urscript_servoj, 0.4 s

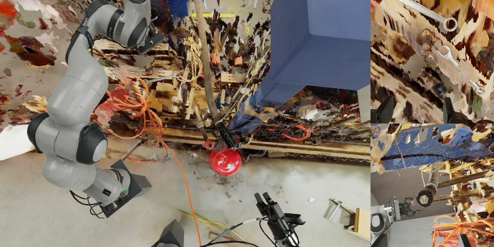R joints -6 25 -27 -121 81 70 -47, 529 -242 1153, 21 98 0, -17 4 -99, 76. L joints 23 8 8 -92 13 108 117, 523 625 1280, -1 27 -96, -100 0 1, 56. Camera 297 -1 2101, 18 22 -96, 78 -62 0
servoj([-0.1130, 0.4298, -0.4682, -2.1037, 1.4101, 1.2212, -0.8162]) # right
rq_move(39) # right
servoj([0.4019, 0.1343, 0.1398, -1.6101, 0.2354, 1.8767, 2.0399]) # left
rq_move(95) # left

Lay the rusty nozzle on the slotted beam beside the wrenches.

servoj([0.4018, 0.1405, 0.1396, -1.5992, 0.2287, 1.8669, 2.0472]) # left
rq_move(96) # left
